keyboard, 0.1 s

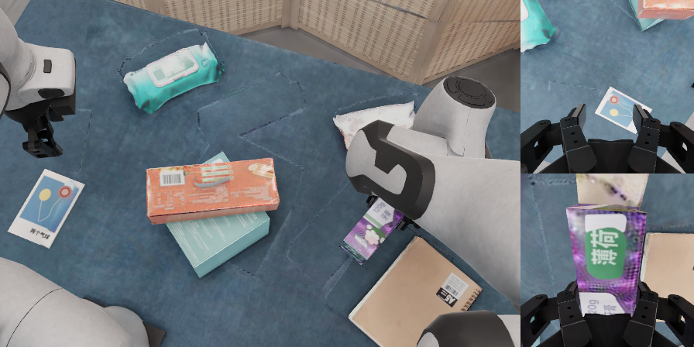R 232 908 292, -12 97 -19, 74 -4 -67, 55. L -342 778 388, 0 100 0, 12 1 -99, 55. Camera 1006, 0 93 38, 100 0 0

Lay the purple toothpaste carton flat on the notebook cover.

R> d6 f1 s11
